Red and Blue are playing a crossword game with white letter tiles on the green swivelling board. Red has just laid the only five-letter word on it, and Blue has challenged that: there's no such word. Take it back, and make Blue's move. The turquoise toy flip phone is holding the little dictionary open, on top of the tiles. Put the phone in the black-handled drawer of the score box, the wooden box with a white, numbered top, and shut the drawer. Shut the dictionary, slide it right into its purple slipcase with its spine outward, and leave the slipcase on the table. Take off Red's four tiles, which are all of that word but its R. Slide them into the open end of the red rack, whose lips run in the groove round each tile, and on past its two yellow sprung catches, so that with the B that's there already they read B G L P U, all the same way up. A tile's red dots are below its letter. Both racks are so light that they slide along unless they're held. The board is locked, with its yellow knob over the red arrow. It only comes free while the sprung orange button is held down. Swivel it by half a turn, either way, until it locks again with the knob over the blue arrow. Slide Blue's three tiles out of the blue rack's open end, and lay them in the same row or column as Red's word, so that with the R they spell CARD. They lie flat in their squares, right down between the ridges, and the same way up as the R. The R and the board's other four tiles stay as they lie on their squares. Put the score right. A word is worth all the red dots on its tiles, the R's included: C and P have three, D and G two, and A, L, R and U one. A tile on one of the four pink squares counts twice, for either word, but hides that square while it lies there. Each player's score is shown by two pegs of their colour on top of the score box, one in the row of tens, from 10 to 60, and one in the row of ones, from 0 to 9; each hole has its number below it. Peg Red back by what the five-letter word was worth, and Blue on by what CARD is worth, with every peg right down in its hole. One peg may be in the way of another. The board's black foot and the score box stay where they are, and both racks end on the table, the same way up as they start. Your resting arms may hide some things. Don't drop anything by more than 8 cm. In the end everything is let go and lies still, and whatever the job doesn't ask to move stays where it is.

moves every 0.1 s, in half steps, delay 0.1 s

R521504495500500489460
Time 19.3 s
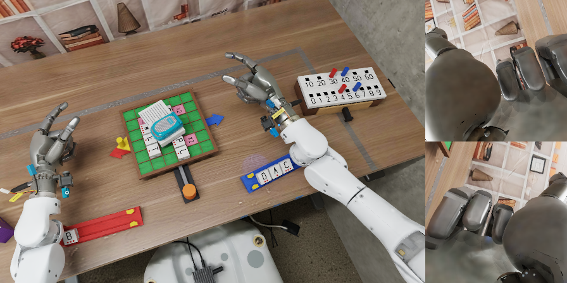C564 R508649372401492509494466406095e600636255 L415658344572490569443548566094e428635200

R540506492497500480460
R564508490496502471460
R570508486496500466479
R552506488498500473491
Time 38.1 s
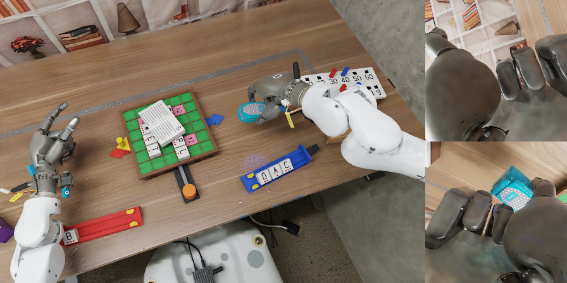C564 R531664352499600499512499401047e625605268 L415658344572490569443548566094e428635200

R580496510501516498500e528492455
R555498507500510500500
R555498507500512500500
R567496509503514499500
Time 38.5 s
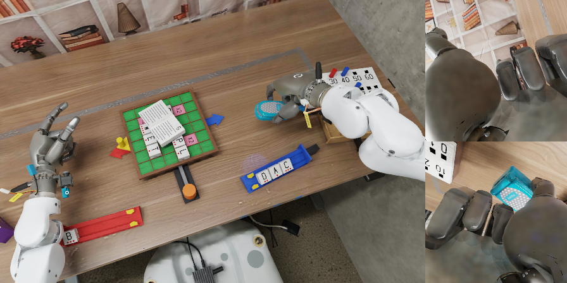C564 R543664353499600499503499400047e629604262 L415658344572490569443548566094e428635200

R579494512503516499500e518504453
R557498507501512498500e510514463
R556500505500512500500
R566496506500514500500
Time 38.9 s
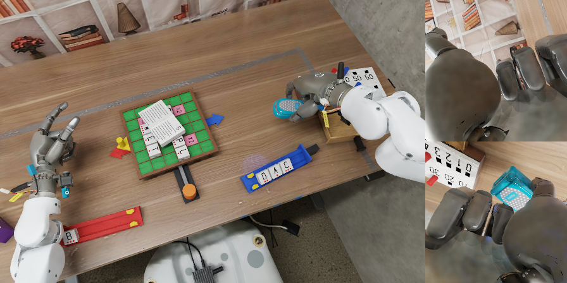C564 R555664354499600500494500400047e632604255 L415658344572490569443548566094e428635200

R580496510500518500500
R557496509500512500500
R555496507500512500500
R565494508503514499500
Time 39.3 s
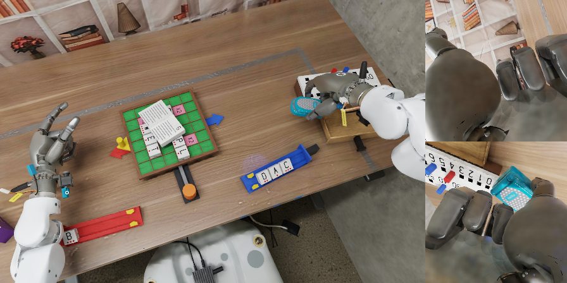C564 R567664355499600499485499401047e634604249 L415658344572490569443548566094e428635200

R580496510503516499500
R555498507500512500500
R555498507500512500500
R565496508500516500500
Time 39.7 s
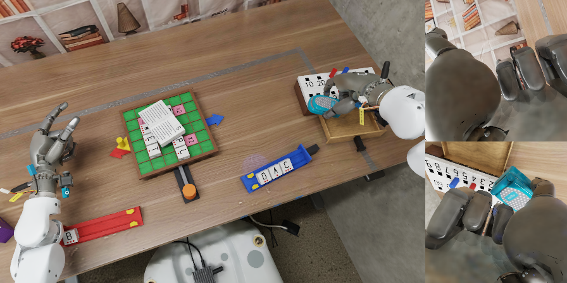C564 R579664356499600500476499403047e635605244 L415658344572490569443548566094e428635200

R580498510501518498500
R557496507501512498500
R556502505500516500500
R564506506500524500500
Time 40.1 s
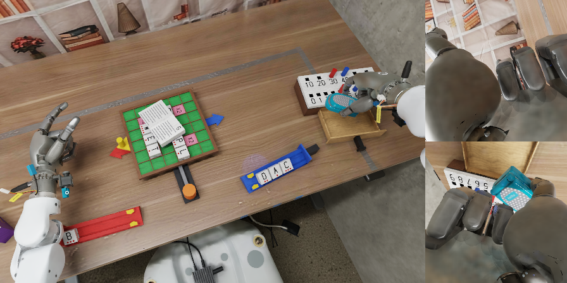C564 R591664357499600499466499406047e636606240 L415658344572490569443548566094e428635200

R571508506501526498500
R539504504503514499500
R526514504502516501500
R525522501500520500500
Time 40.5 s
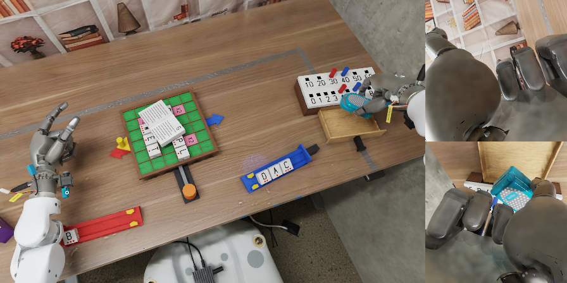C564 R601666358499600500453500412047e635607239 L415658344572490569443548566094e428635200

R522526500500520500500
R509522504500514500500
R502520505500508500500
R500516506
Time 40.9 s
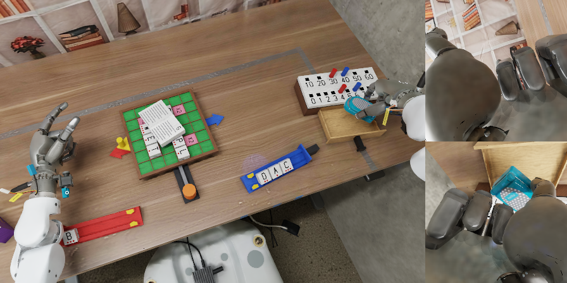C564 R604671358499600500443499418047e634610240 L415658344572490569443548566094e428635200

R502512505500504500500
R502514505500506500500
R500512504
R500514504503504499500
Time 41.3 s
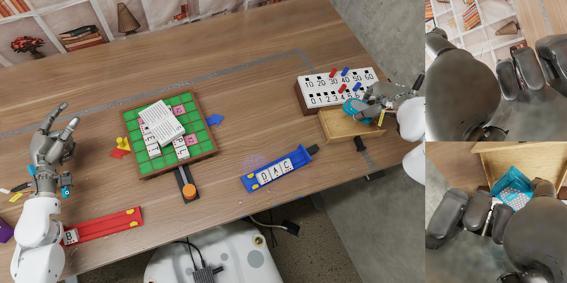C564 R605674358499600499441499419047e633611242 L415658344572490569443548566094e428635200

R501508503
hold
R500498504
R500496504
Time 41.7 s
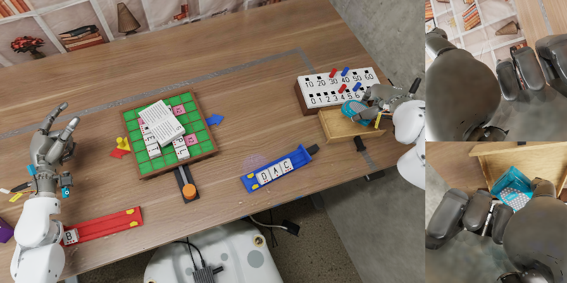C564 R605676358499600500439500420047e632612242 L415658344572490569443548566094e428635200

R501496503
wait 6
R500516496
R497532490498498499500
R498546489
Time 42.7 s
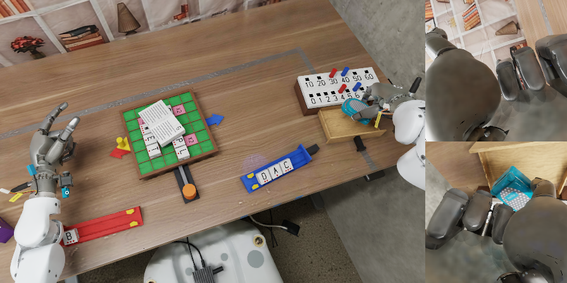C564 R605676359500600501440501420047e632613242 L415658344572490569443548566094e428635200

R498546493
R499540497
R498534499
R499528502
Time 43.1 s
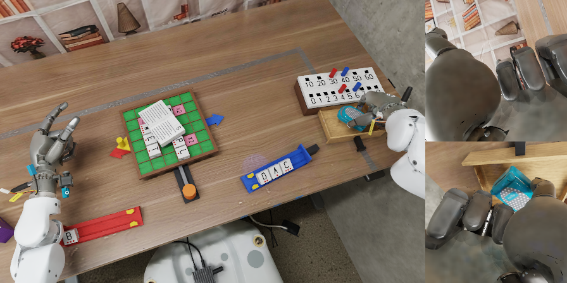C564 R605684358500600500440500420047e630615241 L415658344572490569443548566094e428635200

R500518500
R498514499
R499516502
R499520502
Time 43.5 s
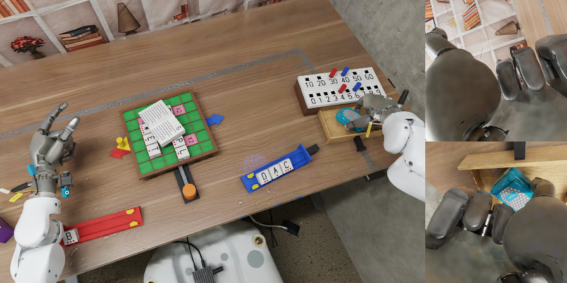C564 R605687358500600500440500420047e629616241 L415658344572490569443548566094e428635200

R500520500
R498518499
R498512499500500500516
R498508499500500500516
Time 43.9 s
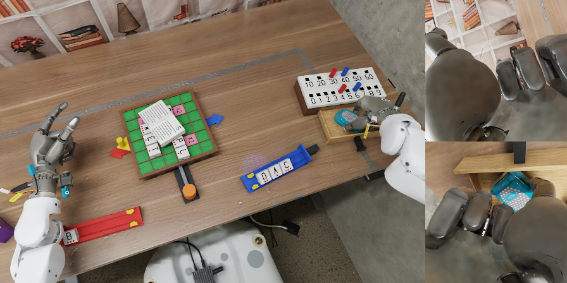C564 R605689359500600500440500420049e628618241 L415658344572490569443548566094e428635200

R498504499499500502508
R499504497
hold
R501504498
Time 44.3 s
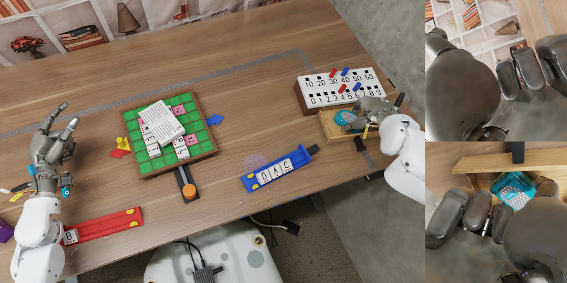C564 R605690359500600500440500420058e628618241 L415658344572490569443548566094e428635200

R501504498
hold
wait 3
R501476503
R502450507
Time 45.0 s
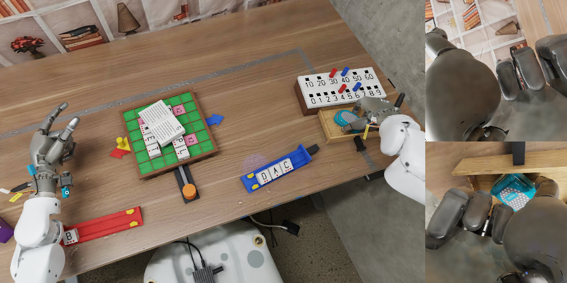C564 R605690358499600499440499420058e629617241 L415658344572490569443548566094e428635200

R508434497503498499500
R513436477503494499500
R518466447501492498500
R522486433501490498500
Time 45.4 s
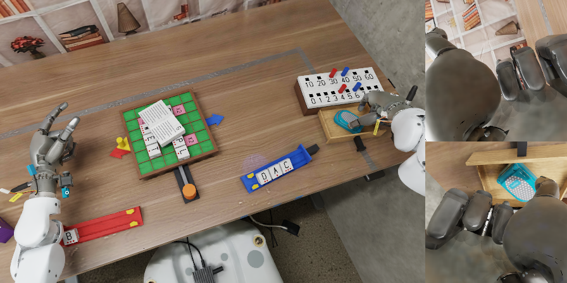C564 R606680356499600500442499418058e632613237 L415658344572490569443548566094e428635200

R524502421500490500500
R520502443500494500500
R523502447501494498500
R521502440501490498500
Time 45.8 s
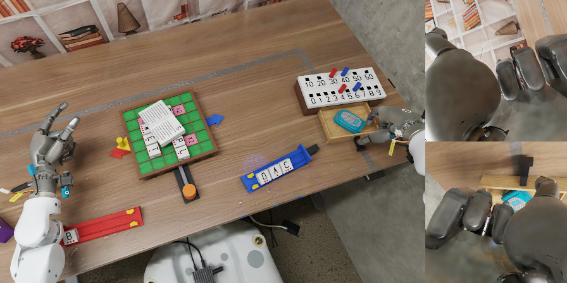C564 R609680343499600500447499415058e635610223 L415658344572490569443548566094e428635200

R526508428500490500500
R520530448
R513552466
R501558492
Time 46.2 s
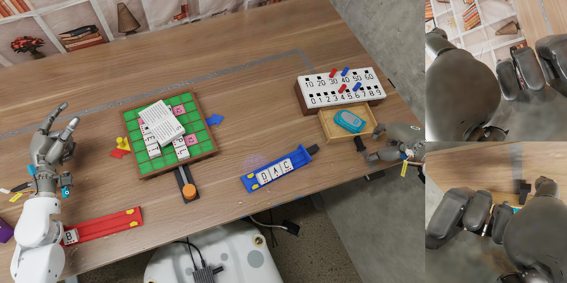C564 R612683333499600501452500412058e635607212 L415658344572490569443548566094e428635200

R496554511
R493526546
R490508569
R489496577
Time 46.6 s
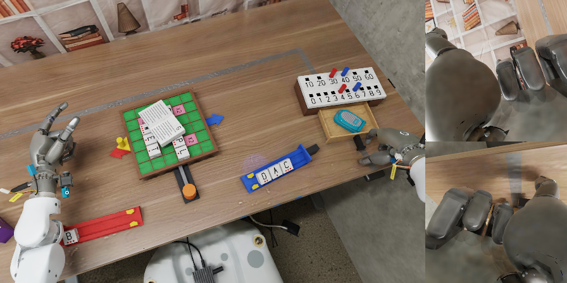C564 R612692337499600499452499412058e634611216 L415658344572490569443548566094e428635200

R489494573
R493494546
R493494540
R494498538
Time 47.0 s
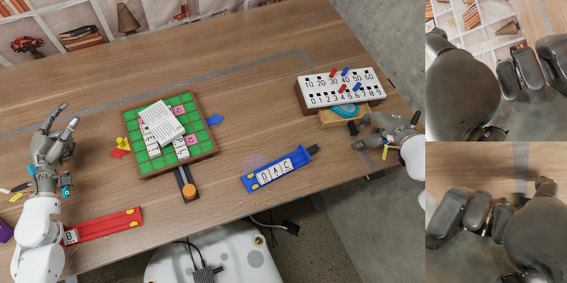C564 R610692348499600500452499412058e633613227 L415658344572490569443548566094e428635200

R494498543
R495498530
R497496525
R496496522
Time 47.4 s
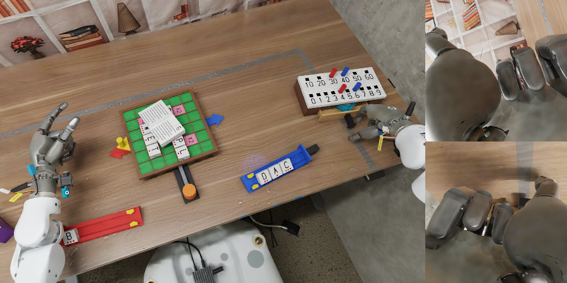C564 R609692354499600500452499412058e632615233 L415658344572490569443548566094e428635200

R496496520
R497496518
R497498518
R496498520
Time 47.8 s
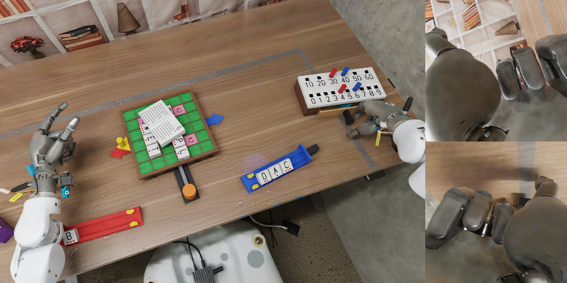C564 R608692357499600500452499412058e631615235 L415658344572490569443548566094e428635200

R497496518
R499496513
R500496506
R500496504
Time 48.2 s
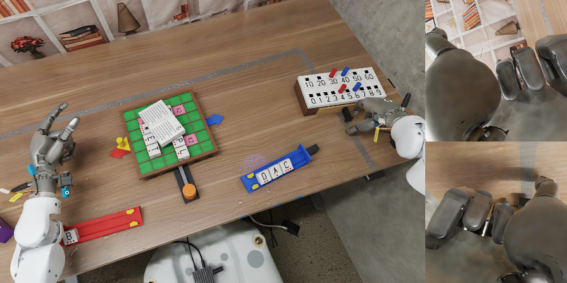C564 R608692359499600500452499412058e631615238 L415658344572490569443548566094e428635200

R500496504
R500496504
R500496504
R500498504
R500498504
R499498502
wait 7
R501464503497496501500
R502432505495492502500
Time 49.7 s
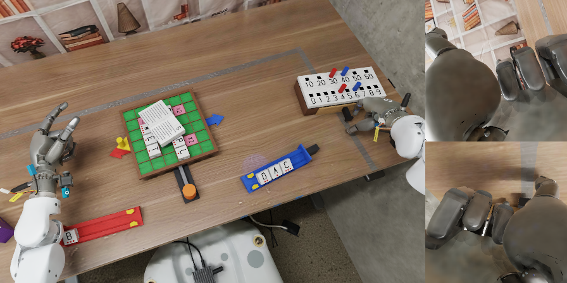C564 R608691359499600499452499412058e631614238 L415658344572490569443548566094e428635200

R498398510494488504491
R489388506492486505491
R459394506491484507500
R436408505491484507500
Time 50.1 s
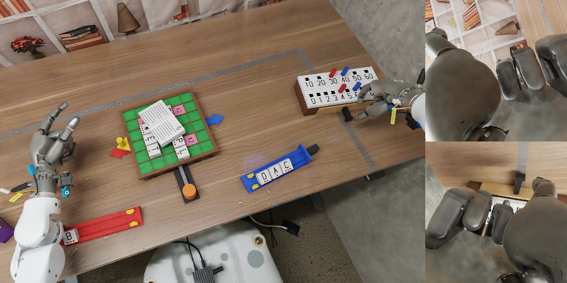C564 R604673360496600494461492408050e635607241 L415658344572490569443548566094e428635200

R425444501492486505500
R426470501494490504500
R426490497492490505500
R448498495492494503500
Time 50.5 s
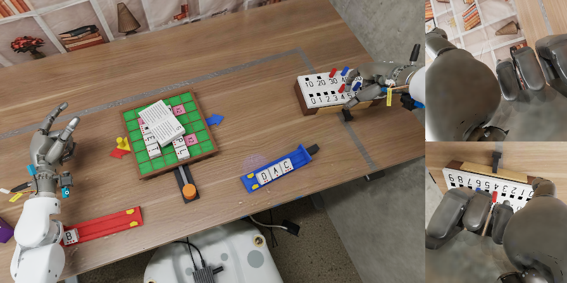C564 R590662361493599488470487406050e635602248 L415658344572490569443548566094e428635200

R450498496495494502500
R438504493494494504500
R424504492492492503500
R448504495495494502500
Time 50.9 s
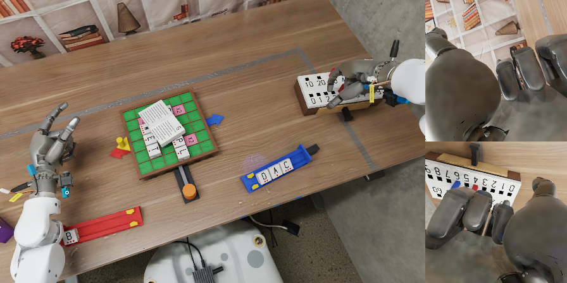C564 R578661361491598485475483405050e634601254 L415658344572490569443548566094e428635200

R448502497495494502500
R437506497492494503500
R423502498492492503500e473518543
R447502499495494502500e477524525
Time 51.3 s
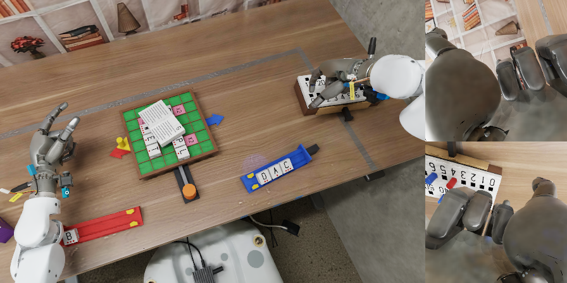C564 R565661361491598481480479404050e631601261 L415658344572490569443548566094e428635200

R441502496496494505500
R434504498494494504500
R422504496492492505500
R445502498494494504500
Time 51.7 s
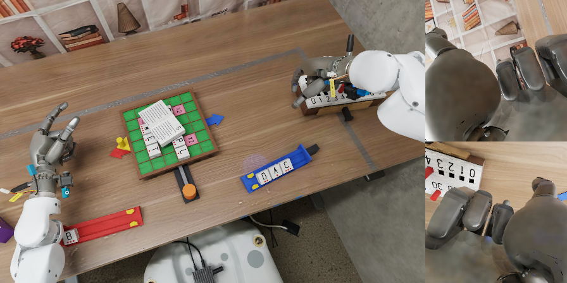C564 R555661360489597478484477404050e627604267 L415658344572490569443548566094e428635200

R446502501495494502500
R436504499493494502500
R420504495492492505500
R443502497494494504500
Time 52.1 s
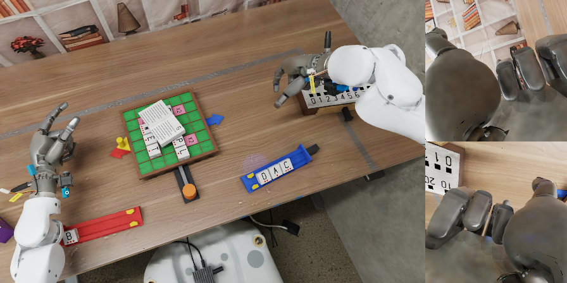C564 R543660361489596475489474404050e621606273 L415658344572490569443548566094e428635200

R447504499495494502500
R436504499494494504500
R420504495492492505500
R446504496493494502500
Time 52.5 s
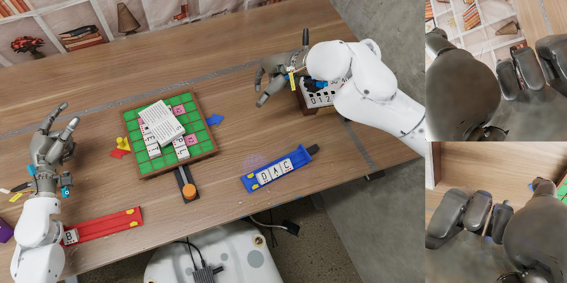C564 R531660361487595472494471404050e614609279 L415658344572490569443548566094e428635200

R447502499495494502500
R436502499494494504500
R420504495492492505500
R446504496493494502500
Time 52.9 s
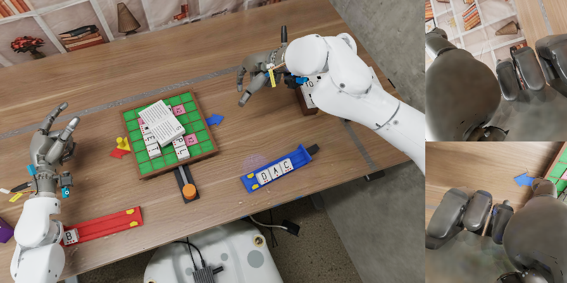C564 R519660361487594469499468405050e606611285 L415658344572490569443548566094e428635200

R447502499493494502500
R436502499493492502500
R420502495492490503500
R446504496495494502500
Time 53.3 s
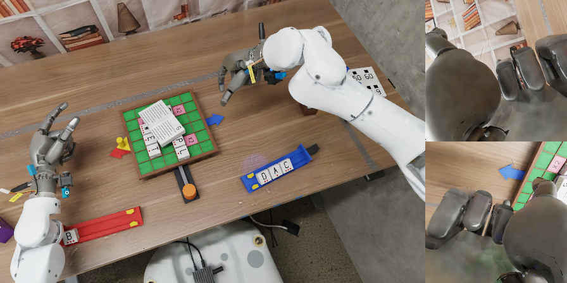C564 R507660361487593465504465406050e597612290 L415658344572490569443548566094e428635200

R448504497495494502500e467488524
R437504497493494502500e458486526
R423502498493492502500
R446502496495494502500
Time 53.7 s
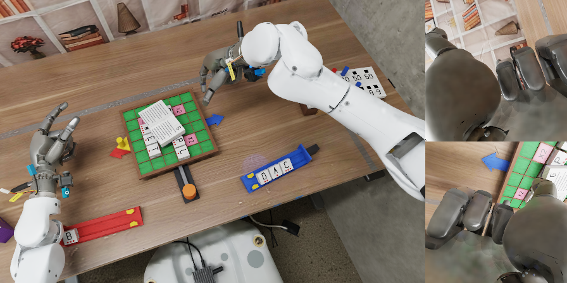C564 R495660361486591462509463408050e589611294 L415658344572490569443548566094e428635200

R448502497495494502500
R437504497493492502500
R420502495492490503500
R448502497495494502500
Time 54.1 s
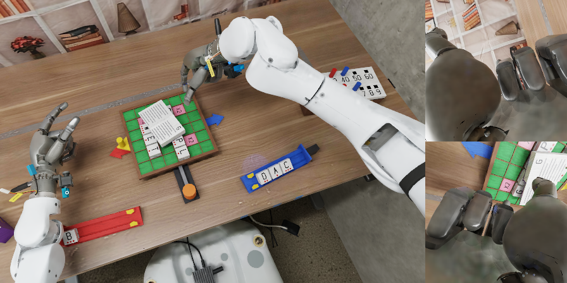C564 R483660361487590458514460409050e579610297 L415658344572490569443548566094e428635200

R449502498495496502500
R439504498493494502500
R420502495492490503500
R448502497495494502500
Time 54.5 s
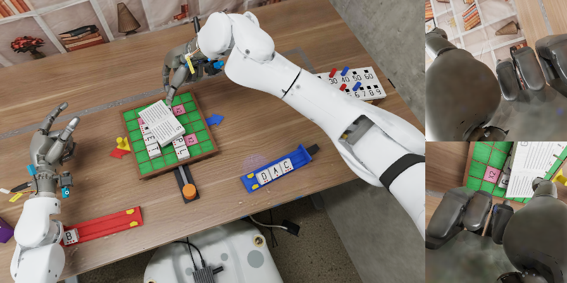C564 R471660361486588455519458411050e569608300 L415658344572490569443548566094e428635200

R458508499496496500500
R458514497493494502500
R452512490493492502500
R465510495496494500500
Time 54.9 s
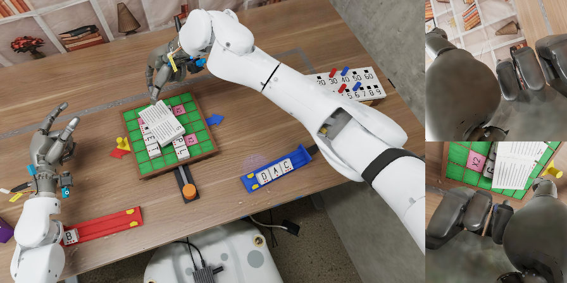C564 R461661361487587452524456413050e560605301 L415658344572490569443548566094e428635200

R480506496
R491514496496498500500
R494522498
R495524496496498500500
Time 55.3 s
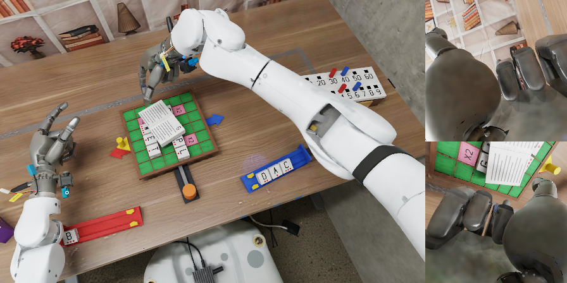C564 R457662362487586451526455414050e555603301 L415658344572490569443548566094e428635200

R494520493
R496518494496496500500
R494518493
R497518497
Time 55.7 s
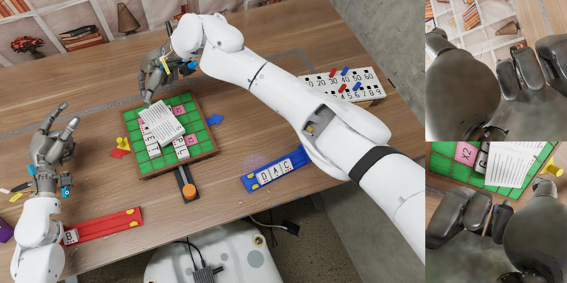C564 R457665361487585449528454416050e553603300 L415658344572490569443548566094e428635200

R498512495
R498508495
R498504495
R498504493
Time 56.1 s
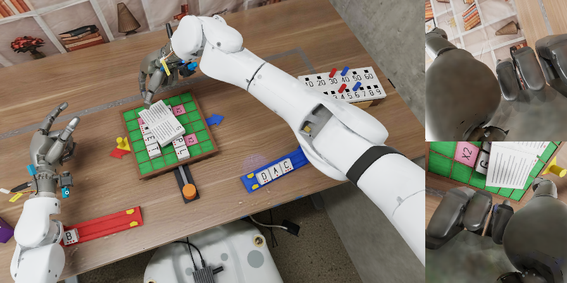C564 R456667362488585449528454416050e552602300 L415658344572490569443548566094e428635200

R498504493
R498504493
R498504493
R500502496
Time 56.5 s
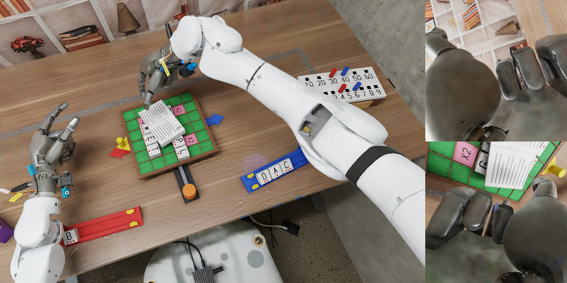C564 R456667361488585449528454416050e552602300 L415658344572490569443548566094e428635200

hold
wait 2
R501520496499498502500
R505538493
R508552495
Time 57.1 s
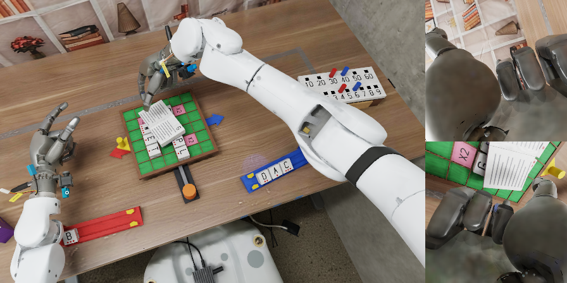C564 R456669361488585449529454416050e552603300 L415658344572490569443548566094e428635200

R506552496
R508532490
R513514484
R511490489
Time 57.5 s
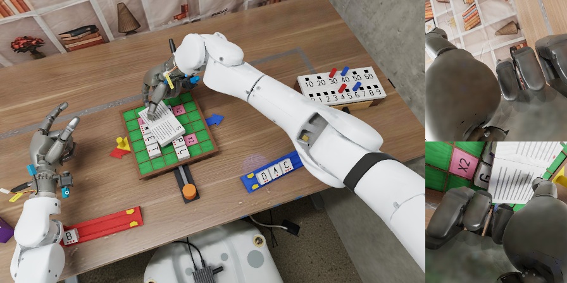C564 R457677359488585448529453417050e552606298 L415658344572490569443548566094e428635200

R506472496
R503452497
R508442497
R515440489
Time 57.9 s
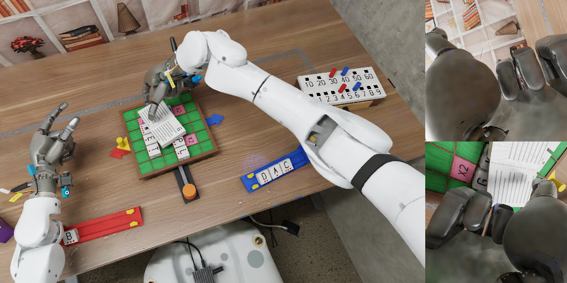C564 R459672357488584448529452417050e557607299 L415658344572490569443548566094e428635200

R520442482
R529454470
R533462464
R540480453
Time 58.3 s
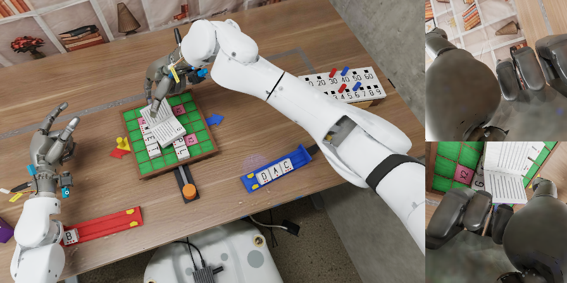C564 R463662352488584448529453417050e565609299 L415658344572490569443548566094e428635200

R544490448
R544508448
R536516456e555512485
R528518468e542506491
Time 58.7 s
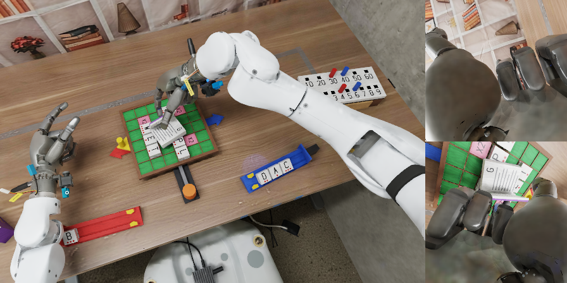C564 R471661342487584448529453417050e576613296 L415658344572490569443548566094e428635200

R521520480
R515522484
R513522488
R512518492
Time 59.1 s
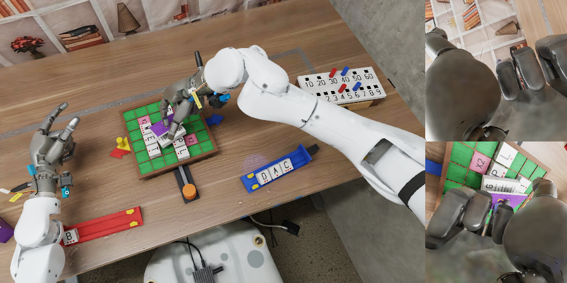C564 R474665338488585448529453417050e582615294 L415658344572490569443548566094e428635200

R508510497
R504510500
R503510503
R502514505
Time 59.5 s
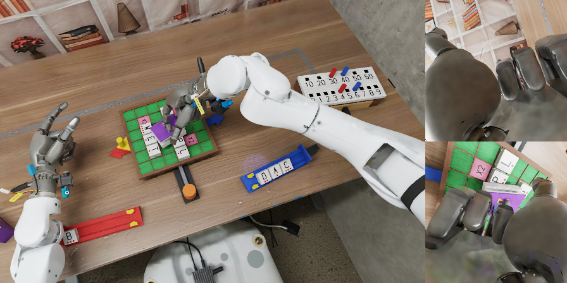C564 R475668336488584448529453417050e583616292 L415658344572490569443548566094e428635200

R502514505
R501508503
hold
hold
